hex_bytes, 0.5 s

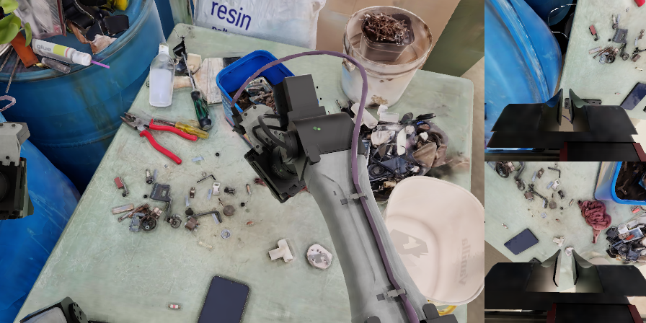R 67 625 296, -26 92 29, 74 0 67, 22. L -393 636 263, 2 91 42, 100 0 -6, 13. Camera 815, 0 87 49, 100 0 0

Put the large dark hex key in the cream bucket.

8FD6B7A289417C252CBEF7F781480B7EC7F5804D9F
